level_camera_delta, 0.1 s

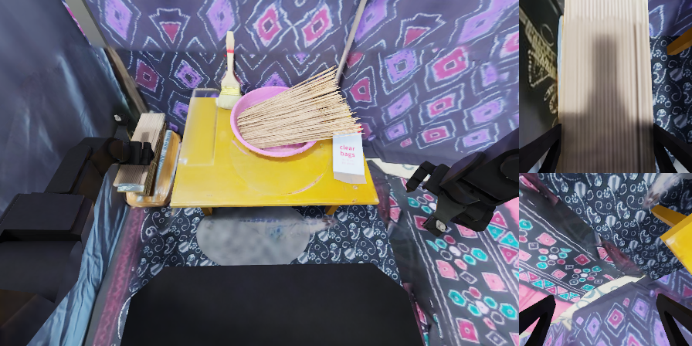R 388 478 202, 12 98 13, -72 0 69, 99. L -383 607 418, 2 87 49, 100 -1 -3, 85. Base. Camera 805, 0 86 50, 100 0 0

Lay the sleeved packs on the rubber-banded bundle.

R500500500500500500501 L492521496501500501495 B500500500
